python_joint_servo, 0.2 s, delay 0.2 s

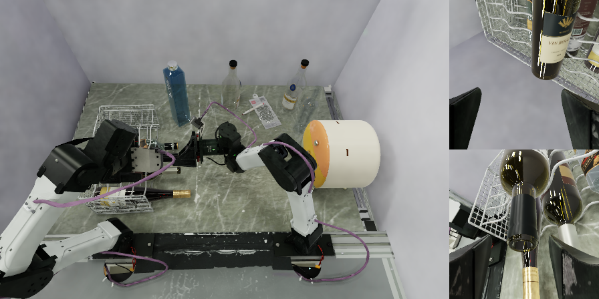R joints 42 119 59 61 -53 45, 258 129 139, -8 100 1, 72 7 -69, 60. L joints -39 53 77 -80 -25 58, 192 277 297, 66 2 -75, -75 -2 -67, 87. Camera -189 1 931, 52 -4 -85, -1 -100 4
right.servo_j([0.727, 2.083, 1.030, 1.067, -0.931, 0.782])
right.gripper.move(0.060)
left.servo_j([-0.689, 0.925, 1.344, -1.391, -0.438, 1.019])
left.gripper.move(0.087)

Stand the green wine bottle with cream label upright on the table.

right.servo_j([0.776, 2.146, 1.128, 1.014, -0.850, 0.780])
right.gripper.move(0.020)
